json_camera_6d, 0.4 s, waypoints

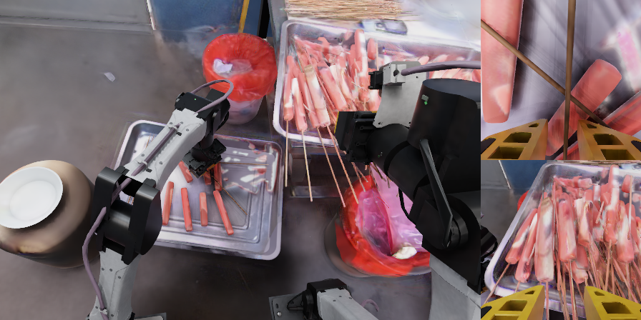R 183 -65 462, -10 -50 86, 100 -3 9, 27. L -98 23 803, -6 50 86, 73 -57 38, 19. Camera 996, 6 -48 -87
{"right": {"position": [0.183, -0.065, 0.462], "rotation": [0.019, -0.865, -0.501, 0.995, -0.032, 0.094], "gripper": 0.027}, "left": {"position": [-0.098, 0.023, 0.803], "rotation": [-0.685, -0.651, 0.326, 0.725, -0.571, 0.385], "gripper": 0.019}}

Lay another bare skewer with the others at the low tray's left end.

{"right": {"position": [0.183, -0.065, 0.462], "rotation": [0.021, -0.867, -0.498, 0.995, -0.030, 0.096], "gripper": 0.028}, "left": {"position": [-0.098, 0.020, 0.797], "rotation": [-0.681, -0.657, 0.323, 0.730, -0.568, 0.380], "gripper": 0.000}}
